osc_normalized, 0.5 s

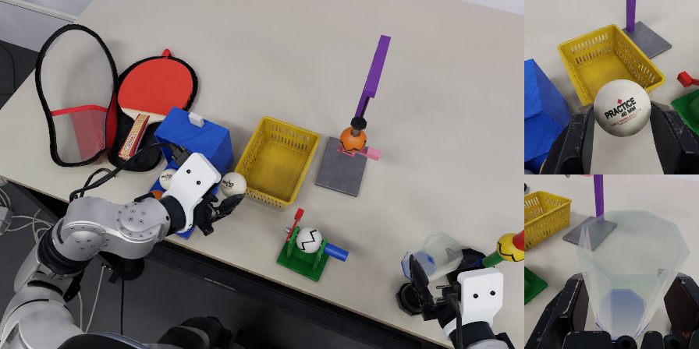R 338 -199 112, 79 54 -29, 57 -82 2, 50. L 307 108 127, 82 -32 -47, -39 -92 -7, 38. Camera 74 -59 687, 43 21 -88, 44 -90 0

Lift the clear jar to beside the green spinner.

[0.133, 0.316, -0.123, -0.035, 0.080, 0.279, -0.01, 0.110, -0.230, -0.011, 0.017, -0.013, -0.202, 0.25]
